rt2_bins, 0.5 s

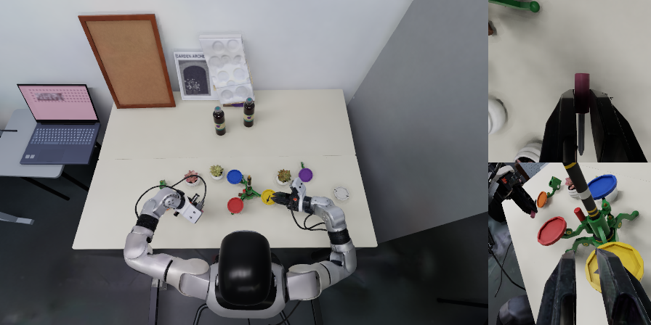R 284 -93 161, 29 89 -34, 79 -42 -44, 17. L 251 193 82, 0 -47 -88, -75 58 -31, 10. Camera -9 14 1030, 44 1 -90, 3 -100 1

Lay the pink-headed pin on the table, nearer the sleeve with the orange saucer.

0 128 128 128 128 128 128 204 106 154 105 134 165 151 255
